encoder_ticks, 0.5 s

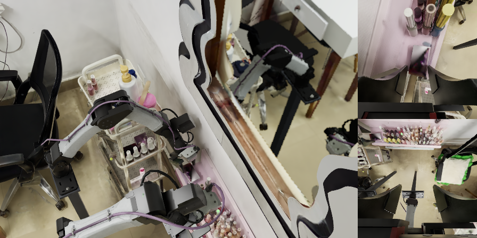R joints -11 86 110 -88 -5 -10, 271 -274 409, 45 1 -89, 0 -100 -1, 87. L joints -8 137 86 -14 44 60, 471 68 46, 20 -73 -66, -97 -23 -4, 54. Camera 91 -630 1475, 26 53 -81, 90 -44 0
1919,3024,3300,1045,1987,1935,87,1956,3609,3029,1884,2547,2728,54

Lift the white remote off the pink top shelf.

1919,3024,3300,1045,1987,1935,87,1955,3591,3034,1897,2542,2730,38
